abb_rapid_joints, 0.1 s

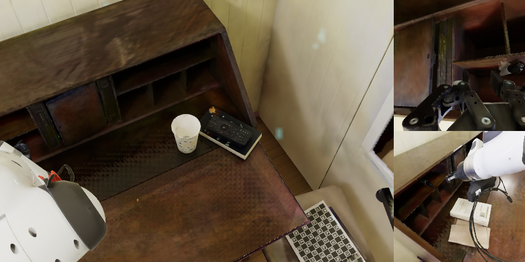R joints 27 14 -15 -124 -108 154 133, 667 97 173, 78 -29 -56, 34 94 -1, 34. Camera -135 -68 1198, 50 -25 -83, -44 -90 0
MoveAbsJ [26.6,13.7,-15.3,-123.7,-108.5,154.4,132.5], vmax, fine, tool0;
g_MoveTo 34.0;

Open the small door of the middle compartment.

MoveAbsJ [26.7,14.1,-15.2,-123.1,-109.1,153.7,133.4], vmax, fine, tool0;
g_MoveTo 33.9;
